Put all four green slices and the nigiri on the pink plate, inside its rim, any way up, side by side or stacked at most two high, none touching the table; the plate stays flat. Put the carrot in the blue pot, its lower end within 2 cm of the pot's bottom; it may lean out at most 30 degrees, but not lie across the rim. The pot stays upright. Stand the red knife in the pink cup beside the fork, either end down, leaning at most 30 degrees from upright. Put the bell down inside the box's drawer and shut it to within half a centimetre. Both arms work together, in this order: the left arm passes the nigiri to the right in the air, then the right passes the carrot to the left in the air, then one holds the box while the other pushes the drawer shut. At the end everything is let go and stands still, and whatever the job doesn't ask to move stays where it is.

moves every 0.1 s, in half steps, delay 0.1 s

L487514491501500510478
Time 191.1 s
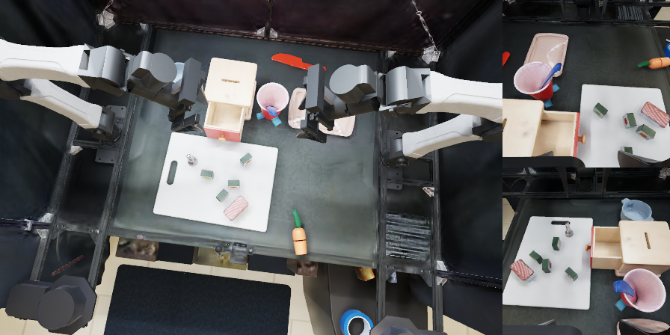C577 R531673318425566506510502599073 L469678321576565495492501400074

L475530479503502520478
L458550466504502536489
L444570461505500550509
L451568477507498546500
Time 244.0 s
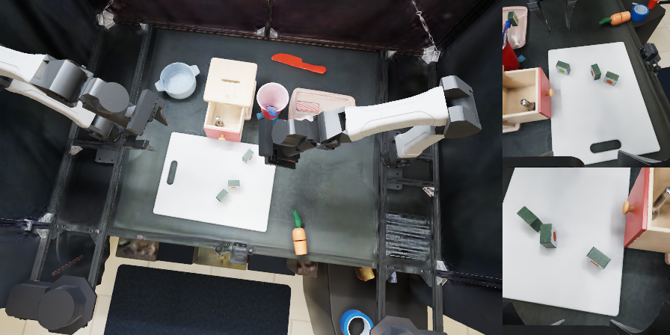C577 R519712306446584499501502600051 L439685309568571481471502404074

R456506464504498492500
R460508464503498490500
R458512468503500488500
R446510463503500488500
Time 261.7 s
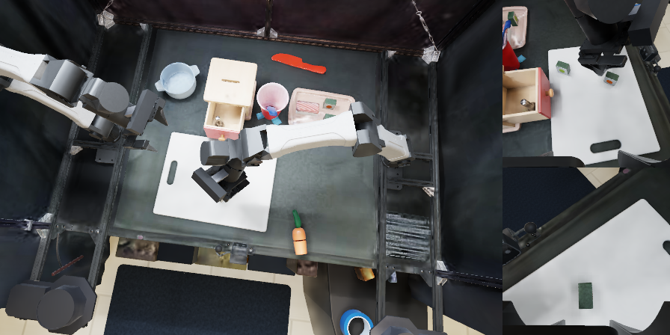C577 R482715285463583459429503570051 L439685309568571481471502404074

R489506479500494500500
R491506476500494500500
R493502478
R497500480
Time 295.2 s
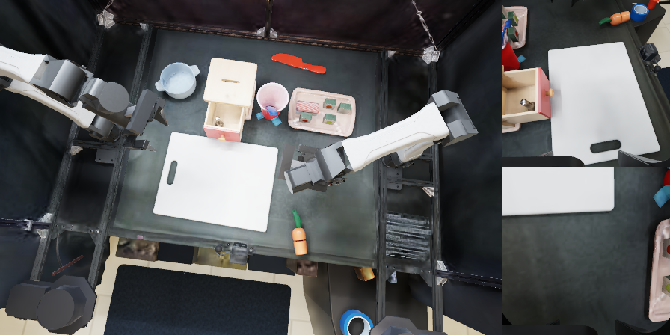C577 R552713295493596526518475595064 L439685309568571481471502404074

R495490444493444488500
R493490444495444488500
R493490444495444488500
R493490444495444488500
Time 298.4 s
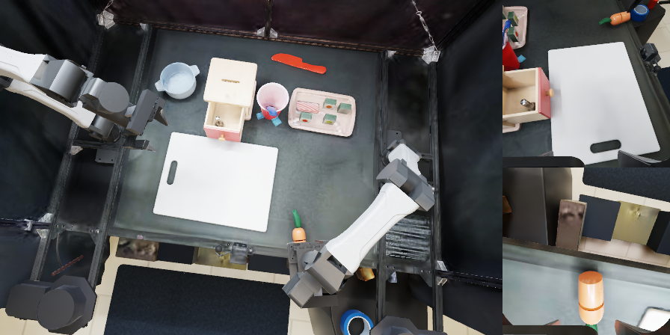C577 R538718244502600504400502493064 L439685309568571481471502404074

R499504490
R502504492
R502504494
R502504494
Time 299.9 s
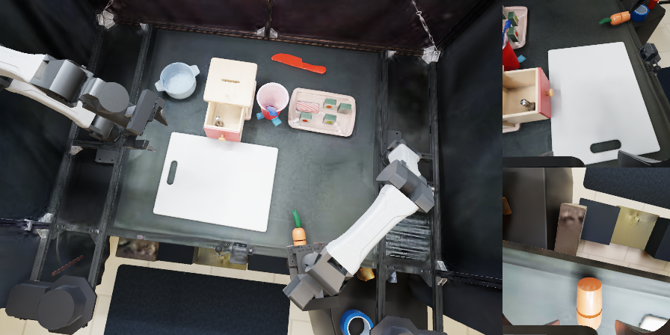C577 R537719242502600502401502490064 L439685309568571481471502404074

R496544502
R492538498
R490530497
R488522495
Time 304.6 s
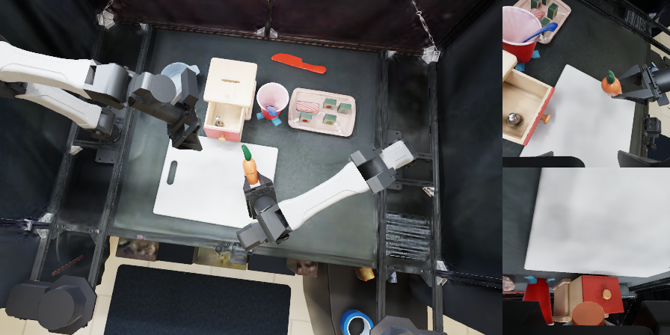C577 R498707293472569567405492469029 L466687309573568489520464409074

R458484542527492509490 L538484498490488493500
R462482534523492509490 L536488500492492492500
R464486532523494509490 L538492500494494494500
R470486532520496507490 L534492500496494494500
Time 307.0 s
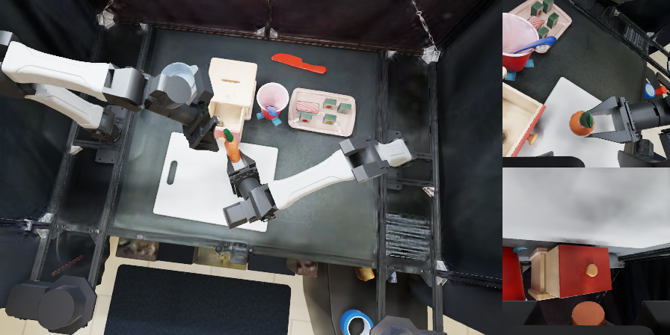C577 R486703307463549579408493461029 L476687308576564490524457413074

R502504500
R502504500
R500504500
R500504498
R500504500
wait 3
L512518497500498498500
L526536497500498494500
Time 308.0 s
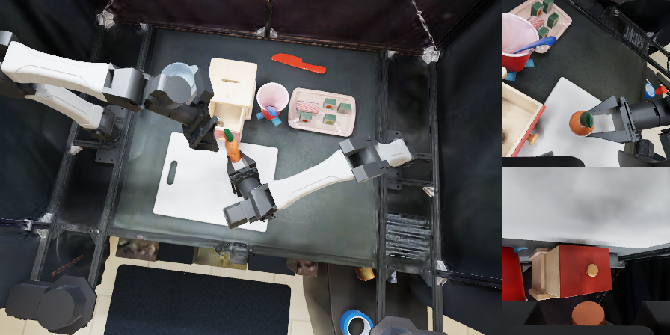C577 R486703307463549579408493461029 L476687308576564490524457413074

L538548494500498494500
L536556494
L532548494
L528536496502498494500
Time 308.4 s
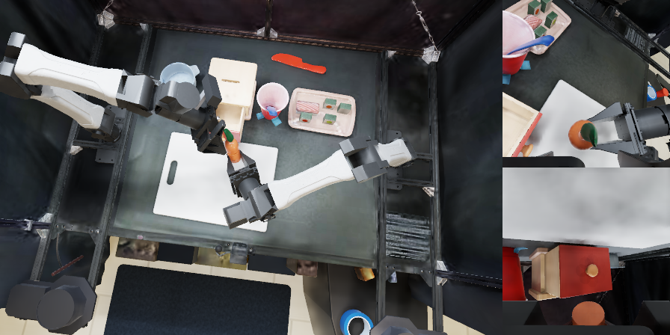C577 R486703307463549579408493461029 L481694307577563490524457413074

L522528497502498494500
L516526497
L512526497
L510528497
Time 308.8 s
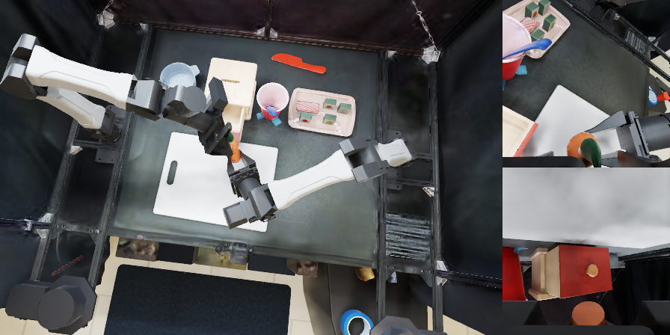C577 R486703307463549579408493461029 L485695307579561490523456413074

L508528498
L508530498
L506528498
L502522500
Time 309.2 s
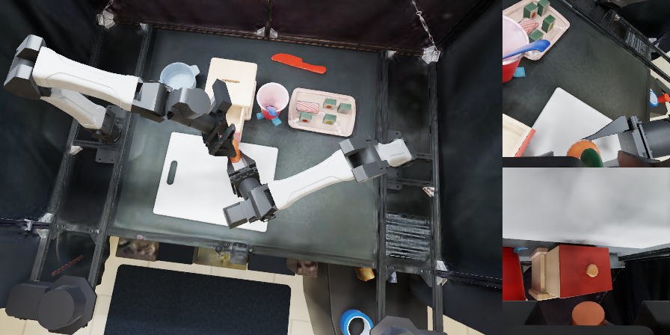C577 R486703307463549579408493461029 L487697307579561490523456413074

L498518500
L496514500
L496516498
L494516498
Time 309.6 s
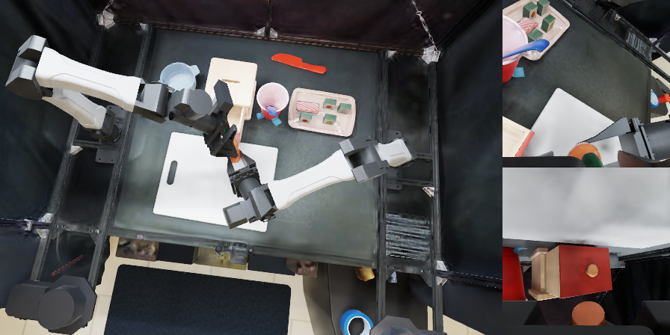C577 R486703307463549579408493461029 L488698307579561490523456413074

L494516500
L492516498
L496508498
L498502496
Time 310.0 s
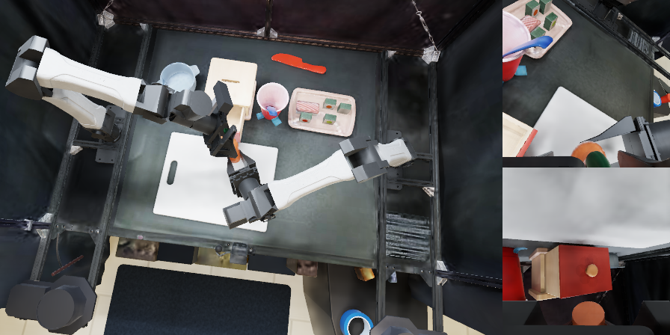C577 R486703307463549579408493461029 L487699307579561491524457413074

hold
hold
hold
hold
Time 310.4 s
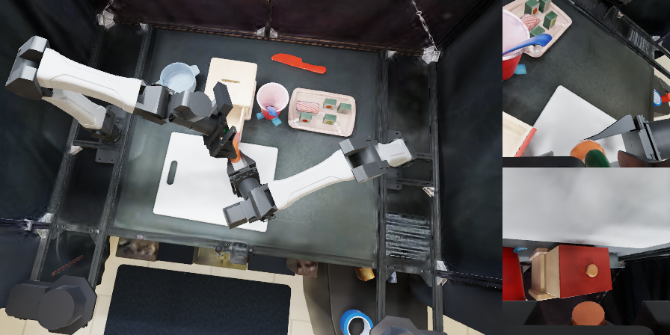C577 R486703307463549579408493461029 L487700307578561491524457413074

hold
L500500500500500500460
L500500500500500500460
L500500500500500500460
L500500502500500500461
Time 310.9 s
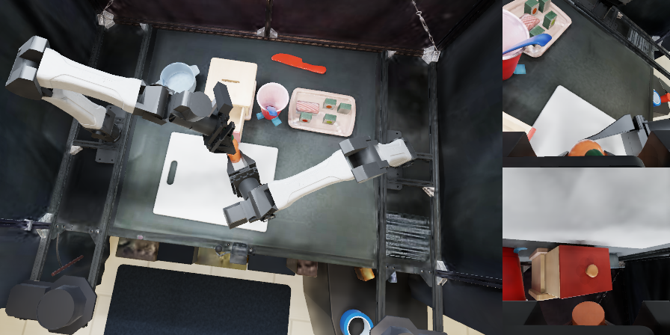C577 R486703307463549579408493461029 L487700307578561491524456413037

L500500502500500500466
L500500500500500500467
L500500500500500500467
L500500500500500500467
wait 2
R500500498500500500530
R500500498500500500530
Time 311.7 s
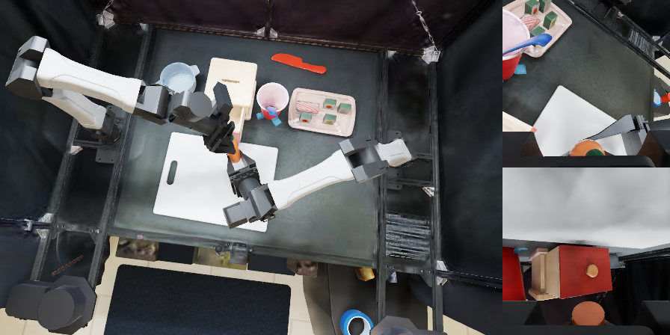C577 R486703307463549579408493461030 L487700307578561491524457413033

R500500498500500500529
R500500500500500500509
hold
hold
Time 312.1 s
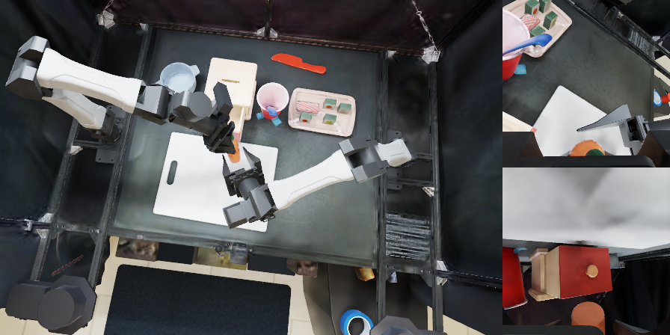C577 R486703307463549579408493461060 L487700307579561491524457413033

hold
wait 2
R513484475
R523470453
R541456446494504504500 L478482505502500500490
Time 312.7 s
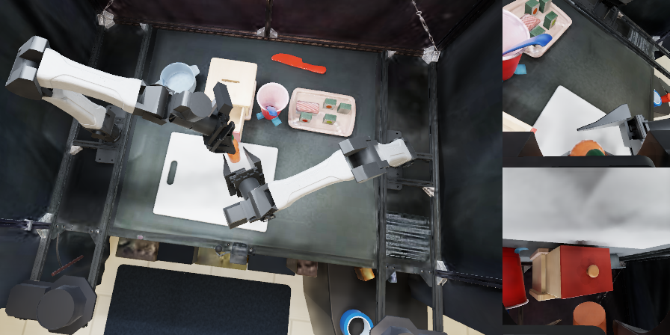C577 R487703306464549579408493462059 L487700307579561491524457413033

R555444439489508513500 L457464510504500502490
R564452466483514515500 L431456522508502504490
R566456498477520519500 L414454533512502503490
R563454518473522524500 L410468541514502505490
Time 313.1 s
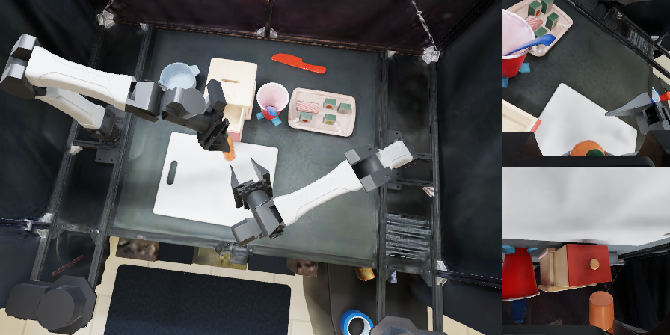C577 R493700297464550578407489464059 L482695308579561491524457413033

R562448533472522528500 L409492553519502511490
R558448535470522530500 L412508565519500513490
R554456537468522530500 L412514569521502515490
R534466526473516526500 L433512548515504511490
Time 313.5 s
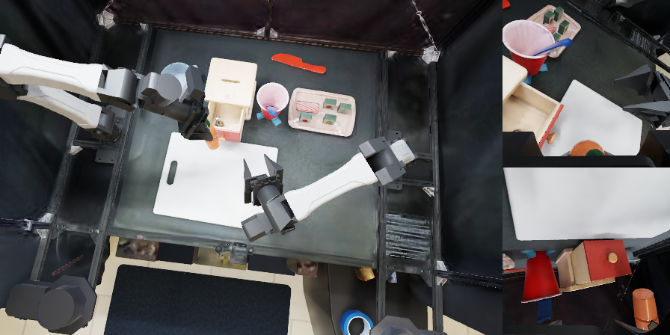C577 R503696302467555577406479475059 L470691315578562496525463410033

R532474526473516526500 L439510548515506509490
R532476528474516528500 L439512552515508509490
R542476534472520530500 L429514564515508509490
R530472526476516527500 L444508545510508507490
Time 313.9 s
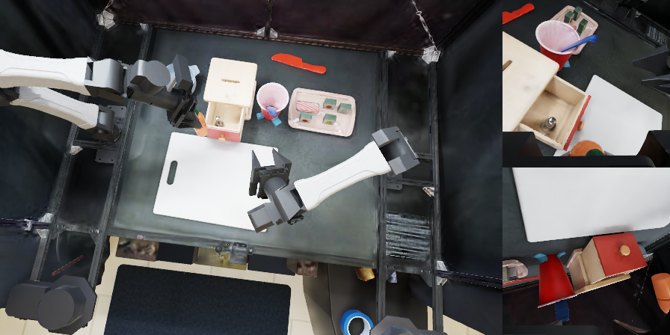C577 R508695306469560574406470485059 L462693325576564502528471409033

R528470526476516529500 L446508541510510507490
R528474528474516530500 L446512545513512509490
R538478536472518530500 L437516560513512509490
R528476526475514525500 L450512543510512507490
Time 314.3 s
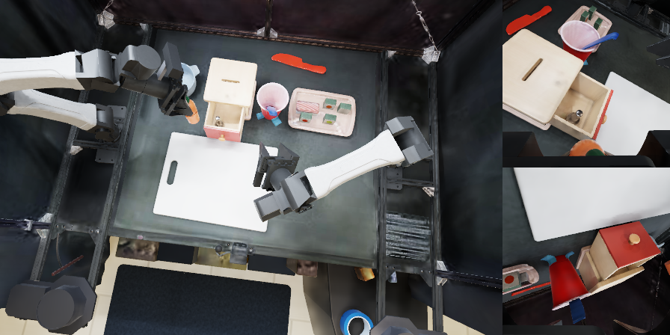C577 R514694312469564571408461496059 L455694335575566507529476407033

R526476527476514527500 L452512539510514507490
R526480527474514528500 L454514541512516507490
R534484534472516528500 L447516557512514507490
R524480529477514525500 L458512540510512505490
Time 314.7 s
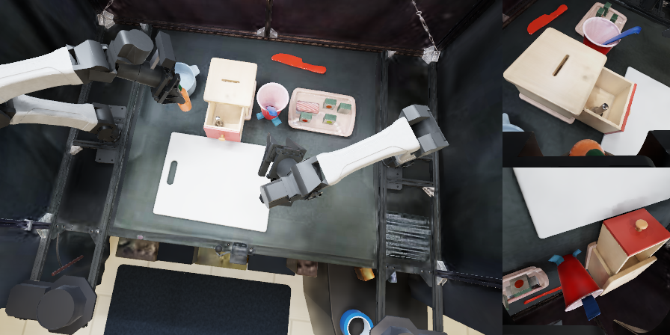C577 R519694317469568567412453507059 L449696345573568511530483406033

R522480527478514527500 L464512538510516503490
R522484527476514527500 L466516542510518503490
R532488534474516528500 L461520562512514505490
R524482527477514525500 L472516542510514505490
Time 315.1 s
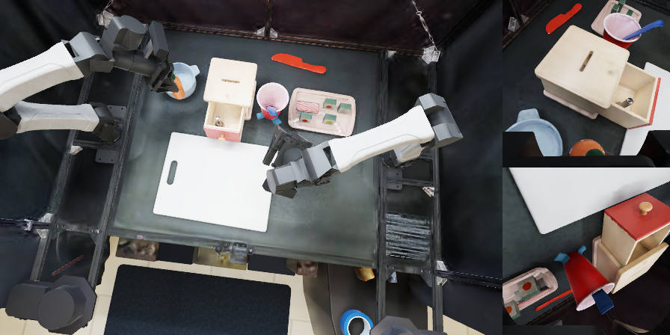C577 R525694323469572562418447520059 L442698358571569516531489406033

R522482527478514527500 L482520539510516505490
R522484529476514529500 L489522547510516503490
R530490536474516530500 L488528565512514503490
R537486550468520534500 L494542566514512501490
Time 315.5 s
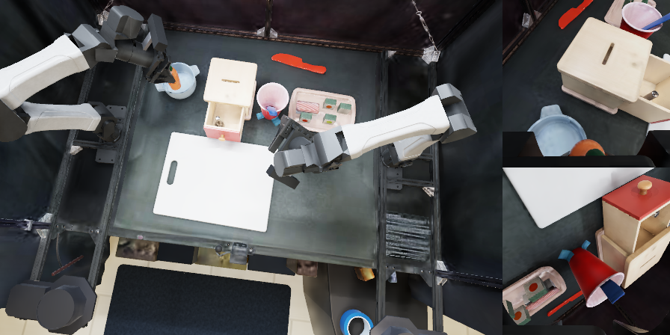C577 R529694328467574559424443530059 L439702365568571516529493405033

R539486554464522538500 L503550558518514499490
R524486535472516532500 L508536536516514495490
R520488531474514530500 L511542523514510493490
R518494531474514530500 L513548517512508491490
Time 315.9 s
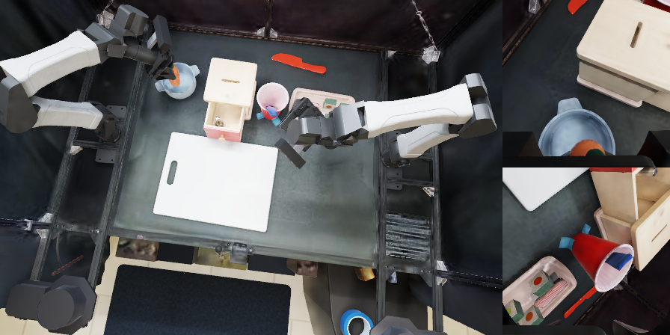C577 R536693338465578553436439547059 L437712372566573516527497404033

R520498529476512527500 L513550513510506491490
R531494544472518532500 L511544511508506494490
R529492548468518538500 L513528515510504491490
R533496556464522540500 L515508517511504489490
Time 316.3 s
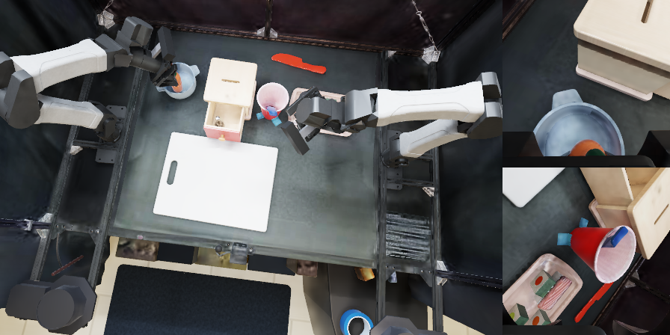C577 R541695345462580546448440561059 L437722371566574516525498403033

R533498558464522542500 L515498515510504491490
R527500555464520542500 L513490513508504492490
R523504553464518542500 L511488509506504494490
R521506553464518542500 L506490506504504496490
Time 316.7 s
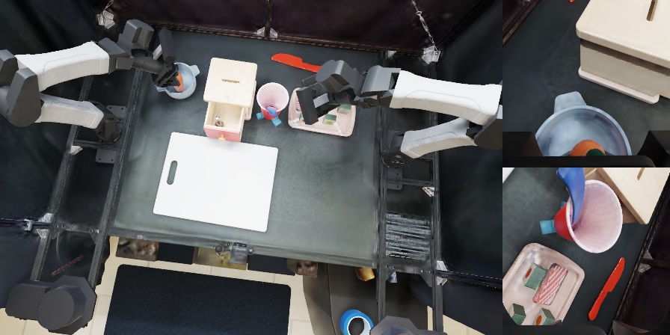C577 R550698357457581539470446578059 L438723373567572518525500403033

R517506553466516544500 L506492504502504496490
R513508553466516544500 L504492504
R511508553468516544500 L504492504
R505514556468516544500 L504494504
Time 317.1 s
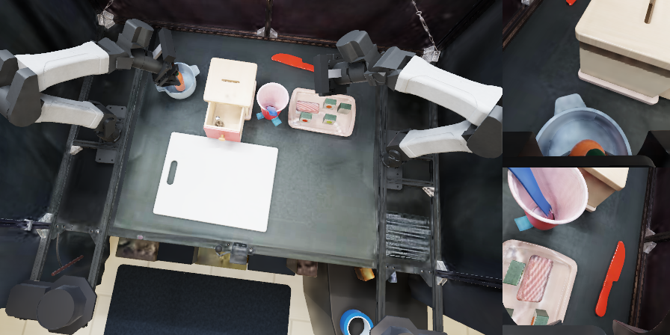C577 R558701369449580533492458590059 L438723373568571517524500403033

R503524556468516542500 L504494504
R501530556466516542500 L502494504
R497530556468518542500 L502496504
R493530554470518540500 L502494504
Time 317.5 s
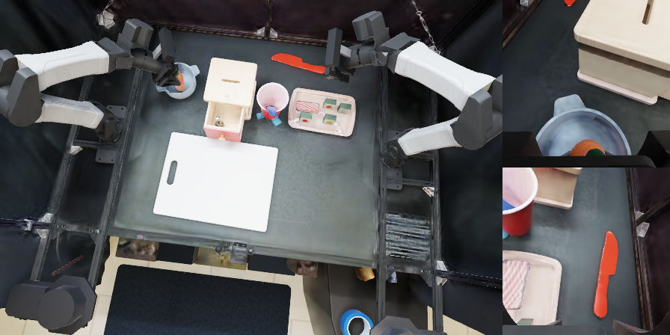C577 R562708379440576526512476596059 L439723373569571517523500403033

R487524551476516537500 L502494504
R484512541482512533500 L502496504
R478504535490510529500
R478498529495508522500
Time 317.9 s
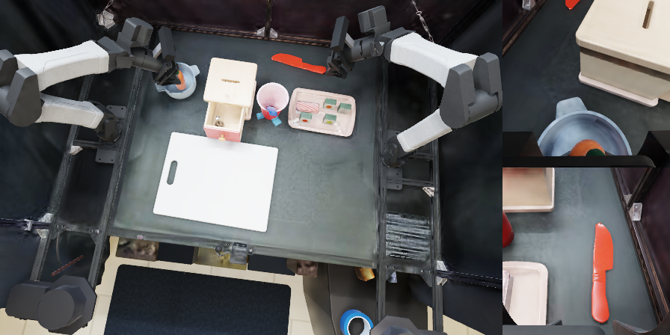C577 R564717386433571521525495597059 L439722374569570517523501403033

R477498525499506518500
R483500523501504516500
R487500521501504514500
R491502519501504512500
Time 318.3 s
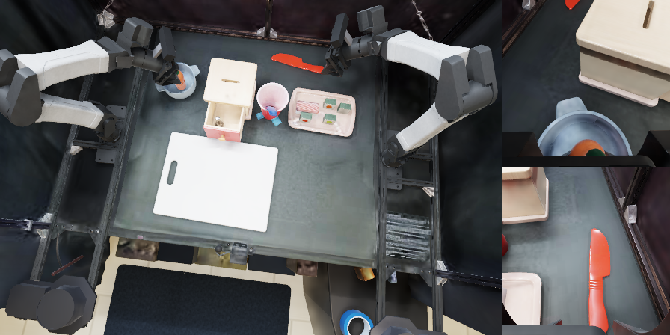C577 R561719389429567521528500596059 L439722374569570517523501403033

R493506514499504510500
R493508512498504508500
R495506510498504508500
R496500508500504506500
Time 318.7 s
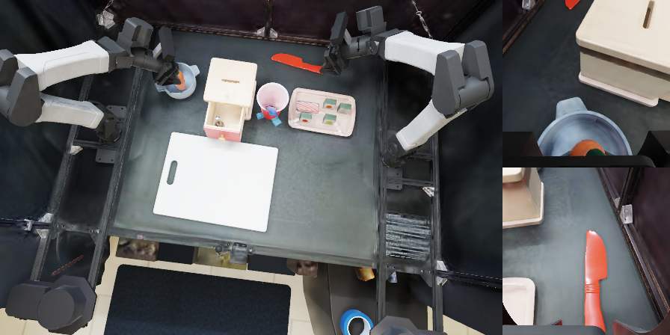C577 R561722391427565521530503595059 L439722374569570517523501403033

R498496506
R498492504
R498492504
R500494502
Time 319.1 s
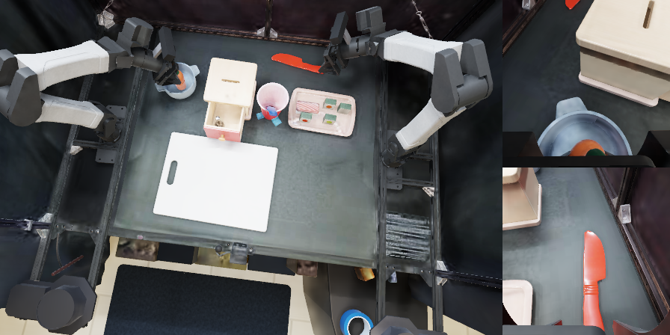C577 R560722391427565522531503595059 L439722374569570517523501403033

R500494502
R500494502
R498494502
R498494502
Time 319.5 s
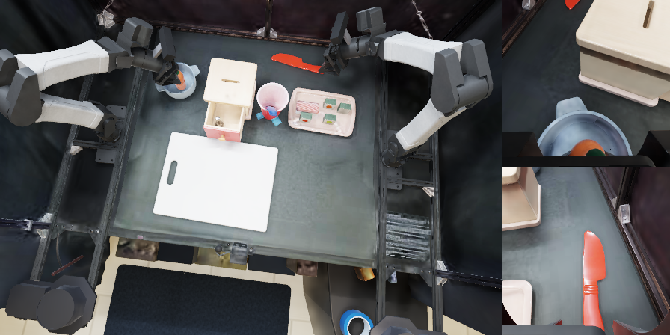C577 R560722391427564522531504595059 L439722374569570517523501403033

R500494500
R500494500
R500496500
R500494500
R500494500
R500494500
R500494500
R500496500
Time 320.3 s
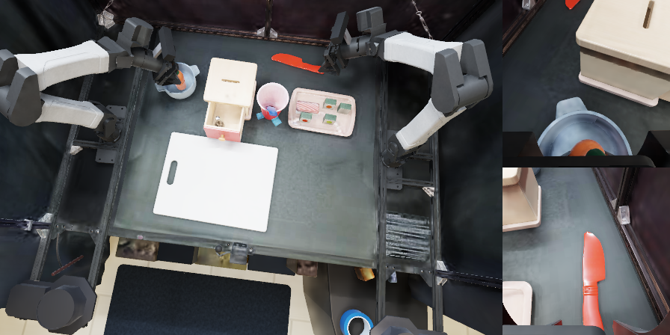C577 R560722391426564522531503595059 L439722374569570517523501403033

hold
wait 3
R494520504
R488536509
R487540511
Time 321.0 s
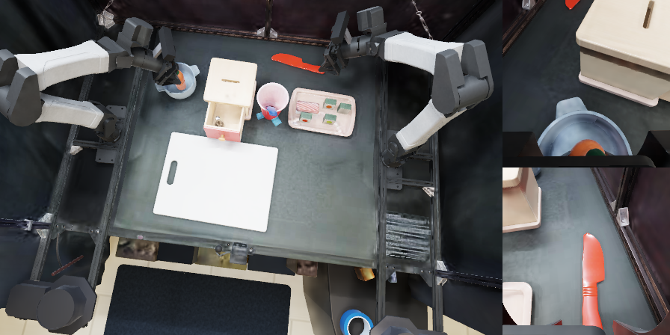C577 R560722392426563523531502595059 L439722374569570517523501403033

R484550509
R486552507
R486548507
R484544505
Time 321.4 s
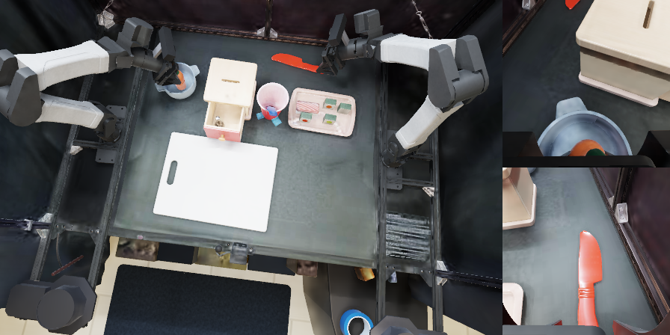C577 R559726393426563523532503595059 L439722374569570517523501403033

R486538505
R488532503
R490534503
R490538503
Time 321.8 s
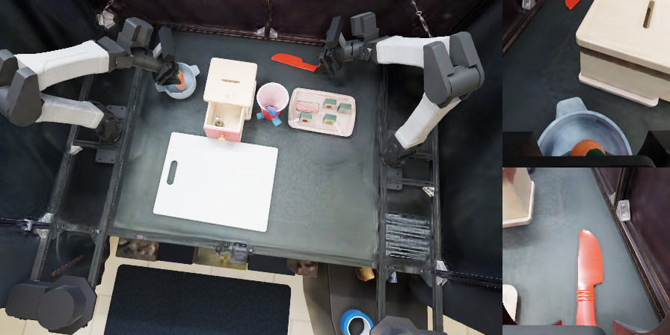C577 R558729394425562523532503595059 L439722374569570517523501403033

R492542500
R494538498
R496530496
R496524498
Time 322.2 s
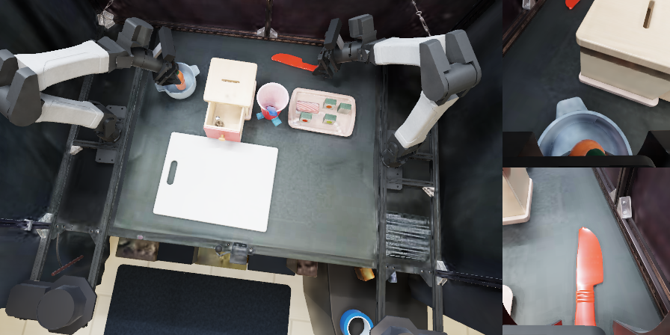C577 R557731394425562523532503595059 L439722374569570517523501403033

R496522498
R496522498
R496522496
R498520496
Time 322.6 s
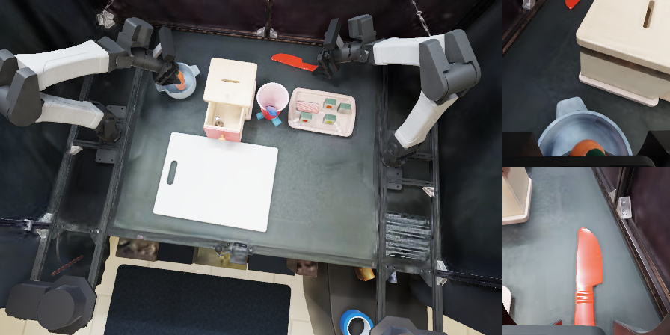C577 R557732394425562523532502595059 L439722374569570517523501403033

R500514498
R502506502
R500506500
R500506498
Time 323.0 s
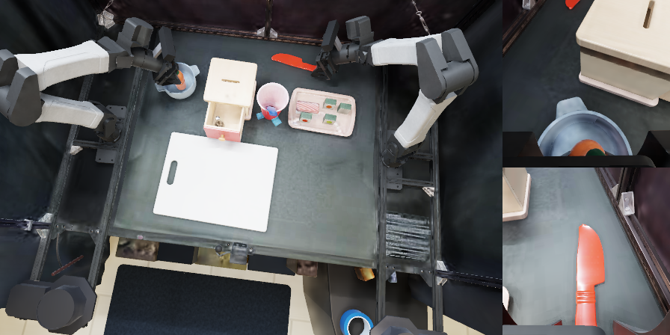C577 R556733394426563523532503595059 L439722374569570517523501403033

R502506498
R502506498498500498460
R502506498498500498460
R502504494496498500460
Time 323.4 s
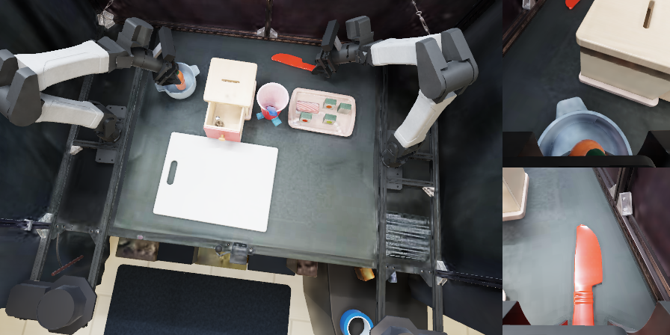C577 R556734395426563524532501595036 L439722374569570517523501403033

R501506490496498498475
R502506492496498498477
R502506492496498498478
R502506492496498498478
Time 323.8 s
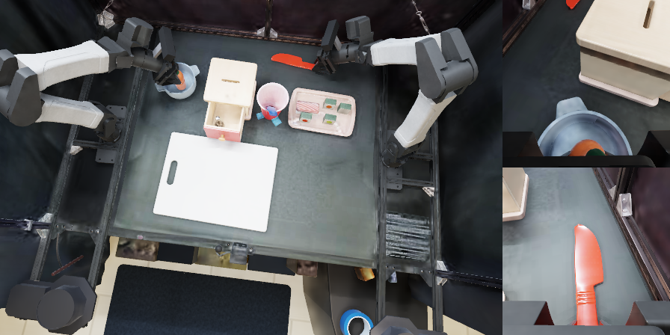C577 R556733395426563524532501595023 L439722374569570517523501403033

R502504492 L500500498500500500537
R502504492 L500500498500500500537
R502504492 L498500498500500500535
R502504492 L498500500500500500514
R502504492
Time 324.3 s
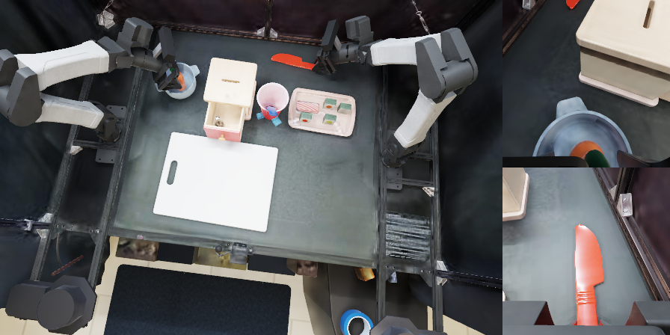C577 R556733395426563524532501595023 L439722374569570517523501403071

R502504492
R502504494
R502504494
R502476494 L478480493
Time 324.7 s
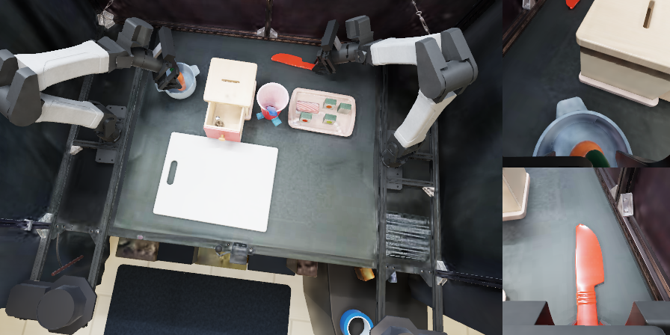C577 R556733395426563523531501595023 L439722374569570517523501403069

R502446494 L457460488
R502416492505492490490 L435436482
R498384496519484483490 L424418474
R491358515535476480490 L439424479488506495500
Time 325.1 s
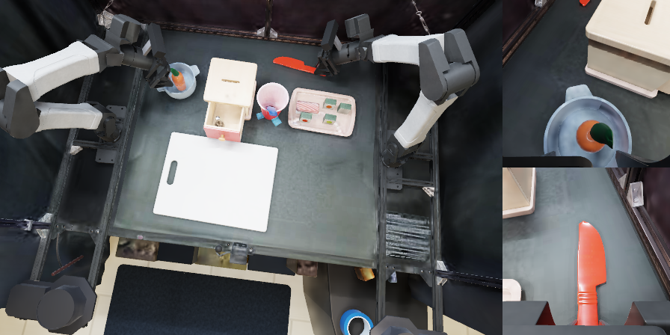C577 R558732390429569516529508595022 L431717374568570521528502404069

R488348529547474479490 L455436483474506493500
R494378532543480486490 L477464479472510494500
R499390524541480484490 L491472484463508490476
R501392520539478480490 L500466494459506486476
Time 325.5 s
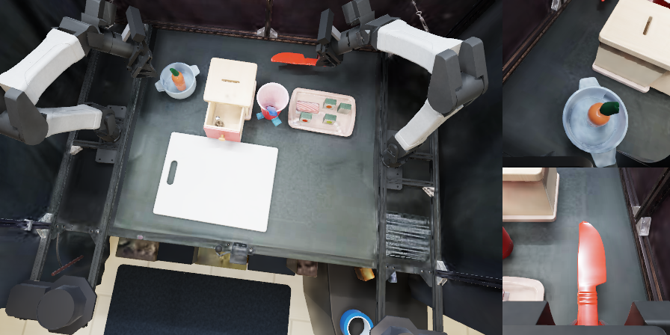C577 R556716389435575513516496599022 L422708375568571518531494405063

R497398524537482484490 L506464502467504486488
R492378529543480488490 L515458513469502484509
R494370528545478485490 L521458513467500482500
R496384528541482490490 L519464515469500484500
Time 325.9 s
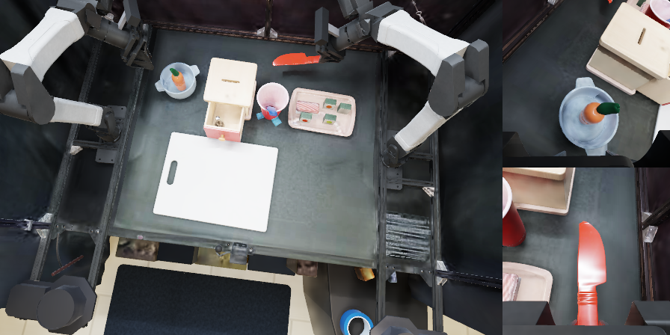C577 R556707387444582511503489599022 L422704376571570505532475409045

R491376525545478489490 L523466521469496484500
R493376518545478485490 L531466518465496484500
R493388518541482490490 L531470516469496486500
R487380515543480490490 L537472520467494484500
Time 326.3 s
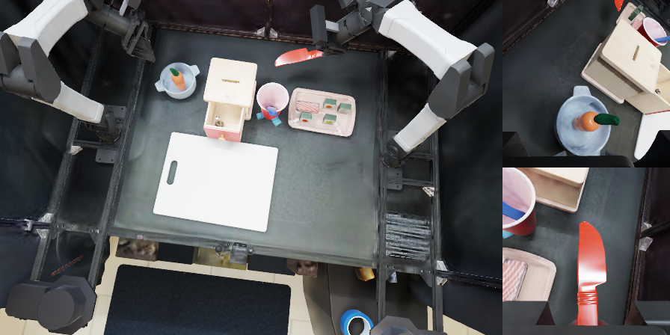C577 R554694386452587512487479597022 L425700381575566495532457416045

R488382509543478488490 L543474518461492484500
R491392511539482490490 L539476516467492486500
R482392501541480490490 L545480517465490486500
R481400491539480486490 L551482511461490484500
